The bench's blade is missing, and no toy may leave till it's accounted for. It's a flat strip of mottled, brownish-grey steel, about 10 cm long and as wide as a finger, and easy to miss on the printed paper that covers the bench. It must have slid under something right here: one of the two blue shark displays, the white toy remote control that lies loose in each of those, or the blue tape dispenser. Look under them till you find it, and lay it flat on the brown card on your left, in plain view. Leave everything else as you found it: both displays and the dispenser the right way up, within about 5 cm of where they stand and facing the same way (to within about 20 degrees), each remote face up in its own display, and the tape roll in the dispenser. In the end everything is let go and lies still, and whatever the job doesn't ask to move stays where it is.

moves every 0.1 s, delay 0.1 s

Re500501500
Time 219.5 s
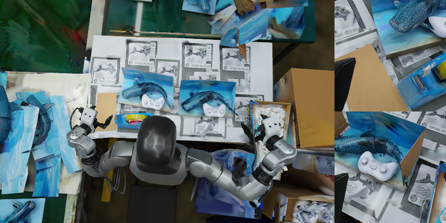C579 R580706283464558573591506541082e569695220 L429730296539559570588499452082e424727235

R500502501500500501500e500502501
R499505503501500503500e501504501
R499508505501501505500e501507502
R497510508502500506500e501510504
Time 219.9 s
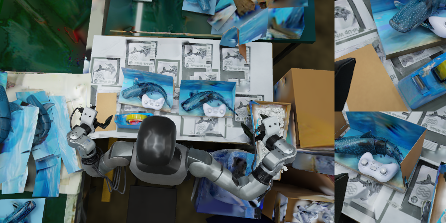C579 R581707283463557574591507540082e569696220 L429730296539559570588499452082e424727235

R495512510502500508500e502512505
R493516512502500510500e502514507
R490518515502499511500e502516508
R487519518502498512500e502517511
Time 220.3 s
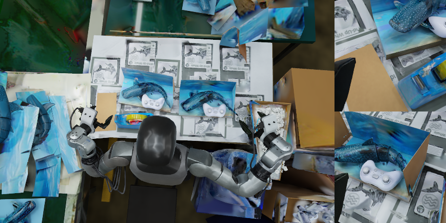C579 R579711287459551576590513540082e569700222 L429730296539559570588499452082e424727235

R484520521502497513500e502518514
R480521524502496514500e501519516
R475521527501494514500e501519519
R469521529501493514500e501519522
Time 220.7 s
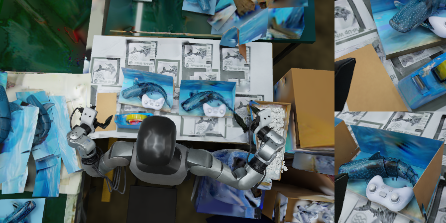C579 R574718297449539577586527544082e570708229 L429730296539559570588499452082e424727235

R464520531500491514500e500518525
R457518532500489514500e499517528
R452515533499487512500e498515531
R445513533499486511500e496514533
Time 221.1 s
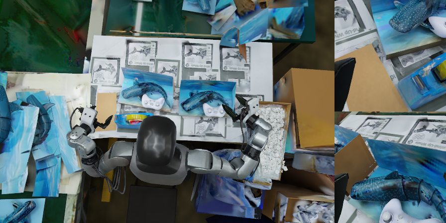C579 R563724307437529572577537552082e570714237 L429730296539559570588499452082e424727235

R440511531498484509500e495511536
R435508528498483507500e493508538
R431505525498481505500e492504540
R428503520498480502500e490501541
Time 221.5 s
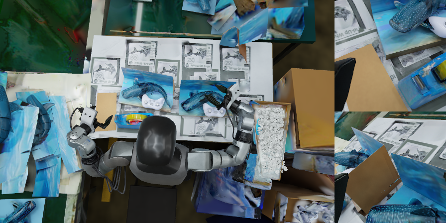C579 R542726320422522559562544565082e567718250 L429730296539559570588499452082e424727235

R427501515498479499500e488497541
R427500509498479497500e486493541
R428501503498479494500e485489540
R431502498499479491500e483486538
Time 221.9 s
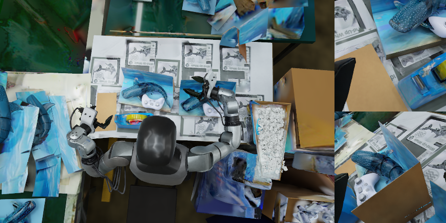C579 R514726326410524536543543579082e562716267 L429730296539559570588499452082e424727235

R435503494501480488500e482482536
R442505491502481485500e481479533
R448507488503482483500e481477530
R455509488504484482500e480475527
